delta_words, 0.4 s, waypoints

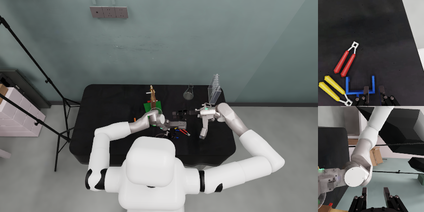R 106 889 482, -99 17 1, -17 -99 1, 33. L 134 1199 486, 50 86 -9, -17 0 -99, 19. Camera 1243, 1 85 52, 100 -2 0

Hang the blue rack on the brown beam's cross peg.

R right 0 open 1 L right 16 down 27 near 4 tipaway 0 close 1
